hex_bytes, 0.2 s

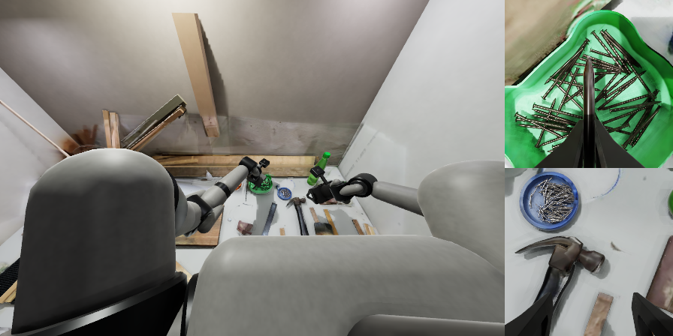R 280 552 369, -22 86 46, 90 0 43, 56. L 37 629 502, 29 90 33, 76 -1 -65, 8. Base. Camera 677, 0 72 70, 100 0 0

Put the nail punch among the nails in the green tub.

8008008008008008005F184281984F7F180381EFFF800800800
